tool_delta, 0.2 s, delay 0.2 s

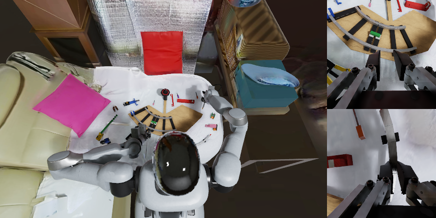R 365 1327 782, 6 93 36, 98 2 -22, 12. L -111 1141 439, 23 74 63, 97 -23 -9, 24. Camera 1396, 0 88 47, 100 1 0

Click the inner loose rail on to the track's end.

R494491492499499505488 L500504504496500505501
